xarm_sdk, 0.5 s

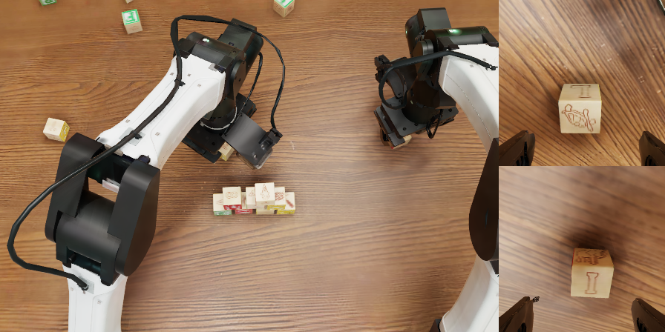R 375 -241 59, -1 1 -100, 38 -92 -1, 65. L 369 69 59, 0 0 -100, -80 60 0, 63. Camera 28 30 890, 33 -1 -94, -3 -100 0
right.set_servo_cartesian([375.1, -240.7, 59.4, -179.3, 0.3, 22.5])
right.set_gripper_position(563)
left.set_servo_cartesian([369.4, 68.5, 59.3, 179.9, -0.1, -127.2])
left.set_gripper_position(549)

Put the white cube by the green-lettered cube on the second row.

right.set_servo_cartesian([378.7, -244.1, 33.3, -179.3, 1.0, 18.3])
right.set_gripper_position(559)
left.set_servo_cartesian([369.9, 65.8, 33.5, 178.8, -0.2, -126.6])
left.set_gripper_position(546)
